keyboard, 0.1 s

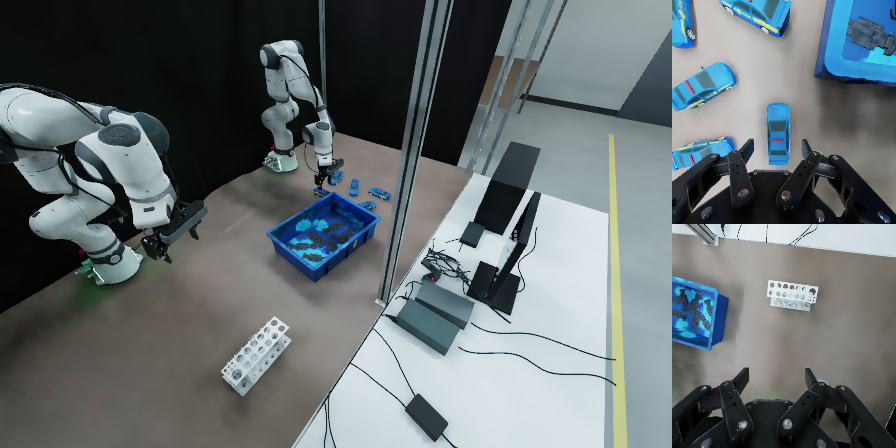R -418 591 556, -3 100 9, -47 6 -88, 88. L -58 939 1370, 0 100 0, -60 0 -80, 78. Camera 1020, 0 67 75, 100 0 0

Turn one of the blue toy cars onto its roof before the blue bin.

R> d5 f2 w11 q1 l2 L> f12
